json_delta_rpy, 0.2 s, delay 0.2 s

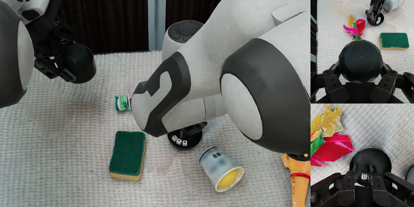R 446 -52 29, 0 0 -100, -68 -74 0, 20. L 539 181 161, -8 -57 -82, -99 14 0, 69. Camera -121 19 955, 57 -2 -82, -3 -100 0

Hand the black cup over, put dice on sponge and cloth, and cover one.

{"right": {"position": {"x": 0.2, "y": 0.3, "z": 0.1}}, "left": {"grip": 0.59}}
